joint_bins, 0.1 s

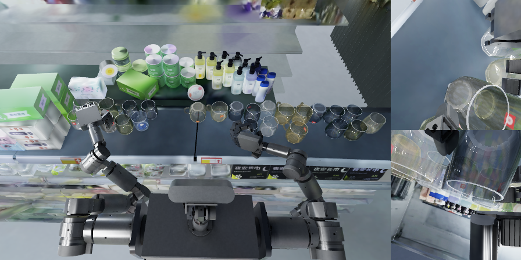R joints -75 75 -125 136 34 -66 83, 512 -247 64, 90 -38 -22, -43 -88 -19, 73, tips -58 -52 145, -85 -144 146, -53 -149 141, -6 -90 63. L joints -109 -111 -130 135 -4 -53 -145, 526 503 89, 14 -14 -98, 56 83 -4, 84, tips -58 66 139, -75 158 130, -56 188 129, -11 105 33. Camera -160 7 1013, 57 2 -82, 2 -100 -1

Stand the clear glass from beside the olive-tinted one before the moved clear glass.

128 128 128 128 128 128 128 43 128 128 128 128 128 128 128 128 128 128 128 128 127 121 128 126 129 134 134 172 128 128 128 128 128 128 128 128 128 128 128 128
